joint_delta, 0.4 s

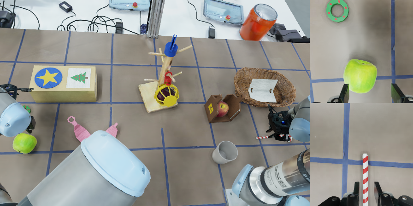R joints 47 -90 139 -139 -89 -137, 353 -516 51, 0 0 -100, 100 7 0, 25. L joints -42 -81 -129 -59 89 49, 350 557 144, 0 0 -100, -3 -100 0, 64. Camera 1 199 954, 49 -16 -86, -8 -99 14

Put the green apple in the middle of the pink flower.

R500500500500500500501 L557507455537499548499
